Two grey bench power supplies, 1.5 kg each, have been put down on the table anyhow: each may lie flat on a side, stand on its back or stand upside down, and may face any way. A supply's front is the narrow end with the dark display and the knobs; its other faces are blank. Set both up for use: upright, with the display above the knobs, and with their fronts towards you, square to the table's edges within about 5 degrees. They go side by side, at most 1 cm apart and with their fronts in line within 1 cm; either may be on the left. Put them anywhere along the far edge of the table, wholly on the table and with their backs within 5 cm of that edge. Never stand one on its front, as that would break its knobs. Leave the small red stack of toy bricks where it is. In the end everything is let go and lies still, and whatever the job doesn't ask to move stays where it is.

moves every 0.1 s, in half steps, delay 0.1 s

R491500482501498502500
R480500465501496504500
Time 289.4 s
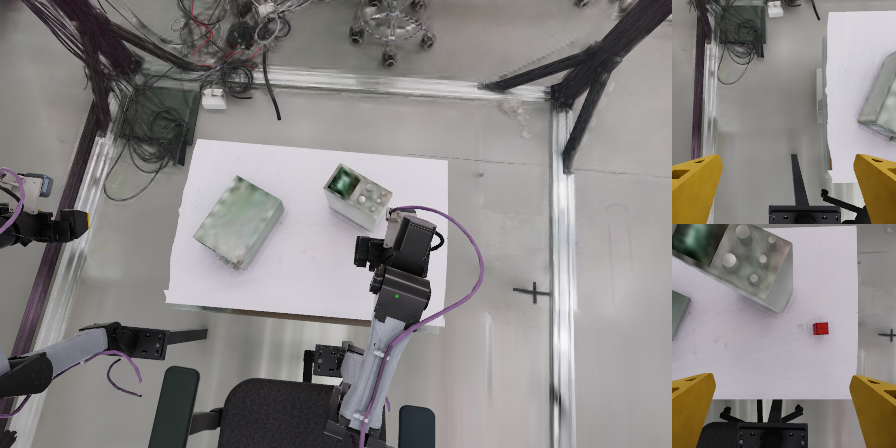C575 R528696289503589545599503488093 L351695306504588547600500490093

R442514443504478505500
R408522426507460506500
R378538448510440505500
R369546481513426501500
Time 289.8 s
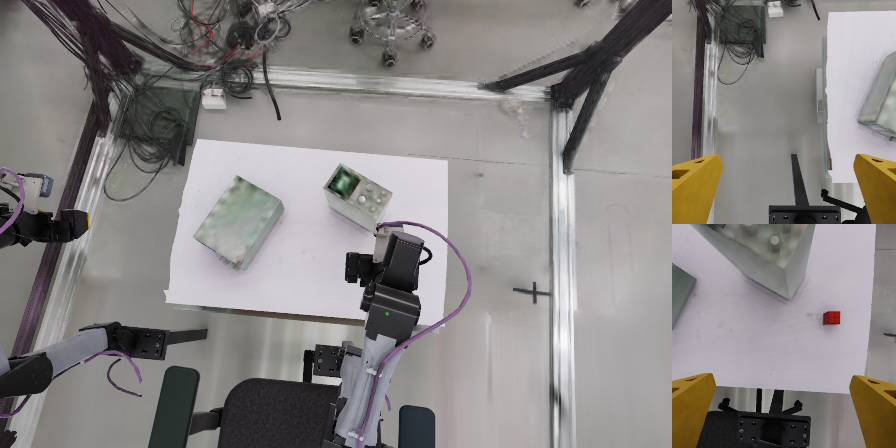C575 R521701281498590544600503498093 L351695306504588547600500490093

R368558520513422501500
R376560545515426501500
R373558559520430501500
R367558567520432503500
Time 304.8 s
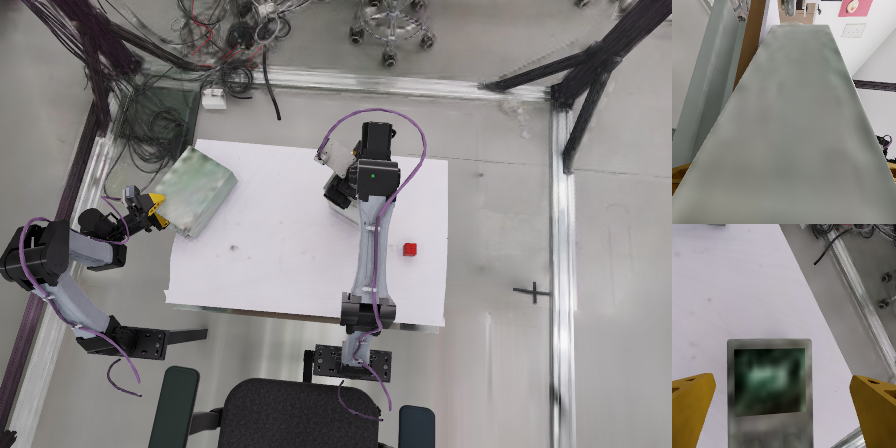C575 R504706335468587537555485582093 L379757332581510557507401508084

R485528495488492507500 L513396506567502526490
R485526495488492507500 L520380501581502534490
R485526495488494507500 L525368499589504539490
R485526495488494509500 L535356497596506549490
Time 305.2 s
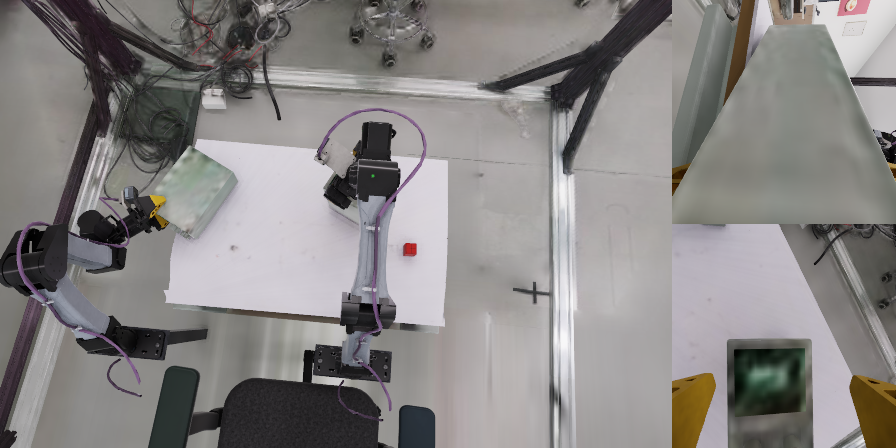C575 R504706335468587537555485582093 L380755331580512559513401502083

R485526495486494508500 L545346494604508559490
R485526495488492507500 L555342488606508567490
R485526495488492507500 L561344486608508570490
R485526495488494509500 L561364481600506571490
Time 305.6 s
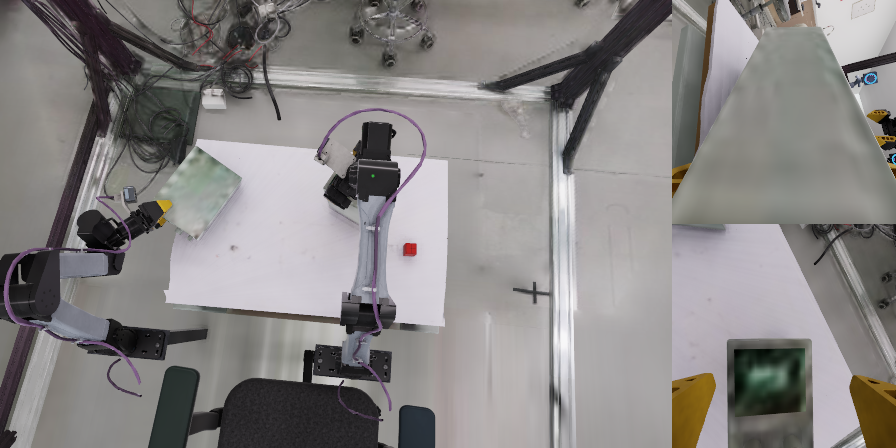C575 R504706335468587537555485582093 L386747327577519561537409483082

R485526495488494509500 L561382481591504571490
R485528495488494507500 L556434473572502571490
R485526495488492507500 L549482465553500572490
R485526495488492507500 L546492468550498569490
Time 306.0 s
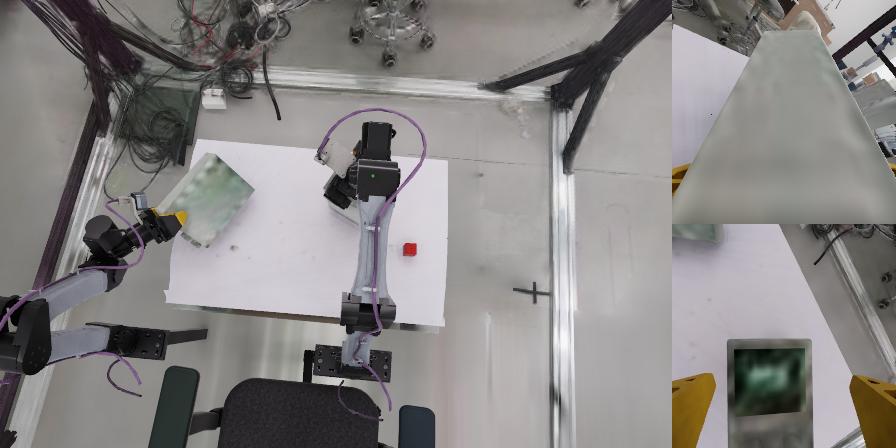C575 R504706335468587537555485582093 L396739321571528564563434459082

R485526495488494509500 L542500469545498569490
R485526495488494509500 L537508473542496565490
R485528495486494508500 L531516475539494562490
R485528495488492507500 L518532478528492558490
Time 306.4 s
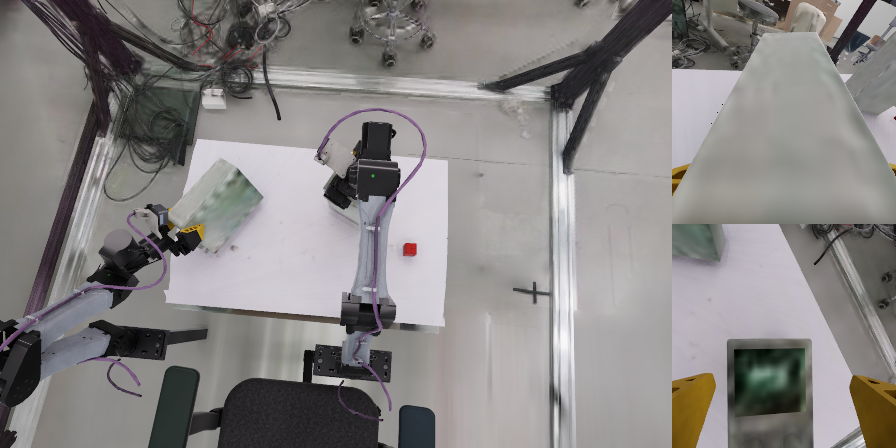C575 R504706335468587537555485582093 L406737315565532569576467444082

R485526495488492507500 L507544478520490554490
R485526495488492509500 L491558482507488547490
R485526495488494509500 L478570482498488539490
R485526495488494507500 L475544497498486524490
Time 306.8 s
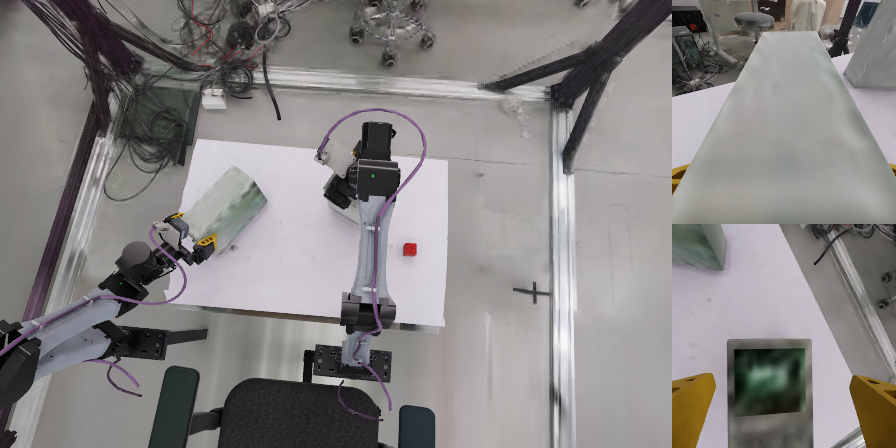C575 R504706335468587537555485582093 L413738310560533572578493438082

R485526495486494508500 L478520508500484513490
R485526495488492507500 L476518509497484508490
R485526495488492509500 L475518512496484506490
R485526495488494507500 L475518512496484506490
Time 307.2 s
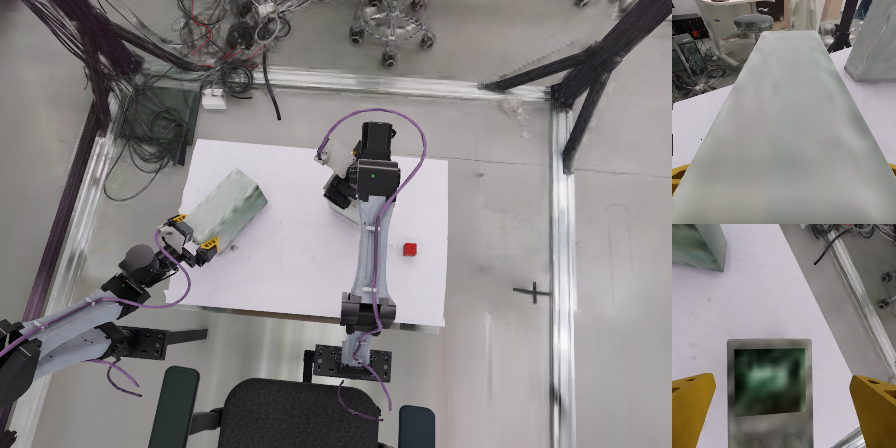C575 R504706335468587537555485582093 L414738310560534573578499437082

R485526495488494507500 L475518512496484506490
R485526495488494509500 L475518512495484504490
R485526495488492507500 L475518512495484504490
R485526495488492507500 L475518512495484504490
R485526495488494509500 L475518512495484504490
R485526495488494509500 L475518512495484504490
R485526495488494507500 L475518512495484504490
R485528495488492507500 L475518512495484504490
R485526495488492507500 L475518512495484504490
R487526494488494507500 L476518509495484504490
R485526495488494509500 L478518508495486504490
R485526495488494509500 L481516505495488504490
R485526495488494507500 L482518504495490504490
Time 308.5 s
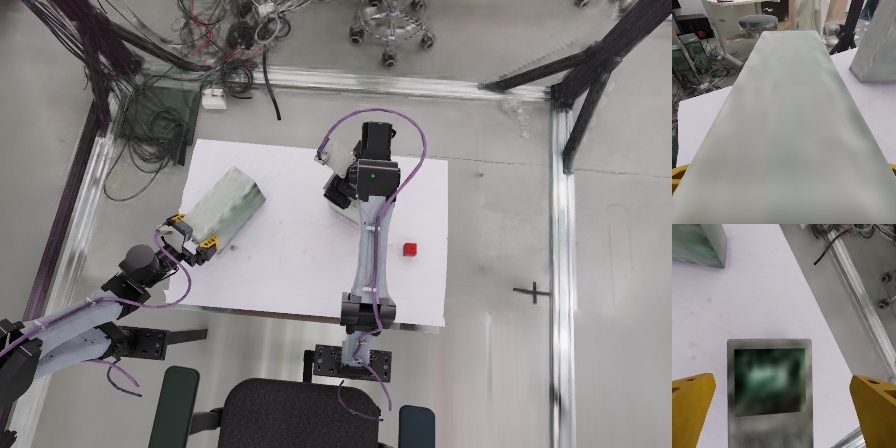C575 R504706335468587537555485582093 L413738310557534575579499439082

R485528495488492507500 L482516504495492504490
R485526495488492507500 L484516504495492504490
R485526495488494507500 L484516504495492504490
R485526495488494509500 L484518504495492504490
R485526495488494509500 L484518504495492504490
R485528495488492507500 L484516504495492504490
R485526495488492507500 L484516504495492504490
R485528495488494507500 L484516504495492504490
R485528495486494509500 L484516504495492504490
R485526495488494507500 L509484514504484494490
R485526495488492507500 L533452524513474484490
R485526495488492507500 L550452530511462483490
